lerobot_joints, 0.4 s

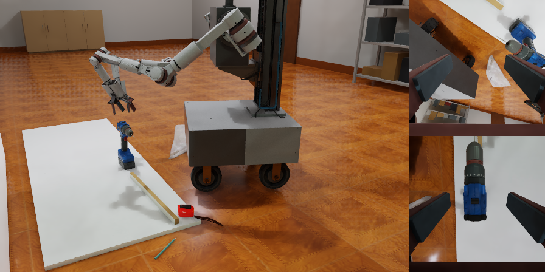R joints 151 -93 -100 -39 22 103 -103, 651 -148 361, -10 24 -97, 91 40 0, 78. L joints -140 -98 130 -53 -57 105 -98, 581 73 441, -42 -32 -85, 78 -61 -16, 73. Torso joints 129. Base. Camera 352 1911 960, -8 -94 -34, -100 9 0
{"right_j1.pos": 150.7, "right_j2.pos": -92.7, "right_j3.pos": -99.5, "right_j4.pos": -38.9, "right_j5.pos": 21.8, "right_j6.pos": 103.0, "right_j7.pos": -102.8, "right_grip.pos": 99, "left_j1.pos": -140.5, "left_j2.pos": -98.3, "left_j3.pos": 129.6, "left_j4.pos": -53.0, "left_j5.pos": -56.7, "left_j6.pos": 105.2, "left_j7.pos": -97.8, "left_grip.pos": 93, "t1.pos": 129.0, "forward.pos": 0.0, "left.pos": 0.0, "turn_left.pos": 0.0}

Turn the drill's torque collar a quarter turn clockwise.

{"done": true}
